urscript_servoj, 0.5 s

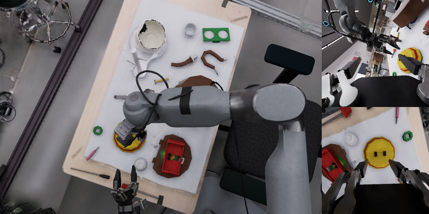R joints -143 -40 92 89 39 -29 -55, 496 -183 88, 3 25 -97, 100 -4 2, 62. L joints 62 -57 9 -113 43 -9 2, 431 -84 180, 63 -78 2, -28 -26 -92, 100. Camera 399 -233 1037, 8 -11 -99, -78 -62 1
servoj([-2.4875, -0.7064, 1.6125, 1.5532, 0.6747, -0.5028, -0.9582]) # right
rq_move(97) # right
servoj([1.0847, -0.9996, 0.1608, -1.9688, 0.7555, -0.1629, 0.0367]) # left
rq_move(0) # left

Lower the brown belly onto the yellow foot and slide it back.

servoj([-2.4818, -0.7925, 1.5756, 1.4868, 0.6853, -0.4762, -0.9771]) # right
servoj([1.0247, -1.0234, 0.2144, -1.9670, 0.8476, -0.1759, 0.0694]) # left
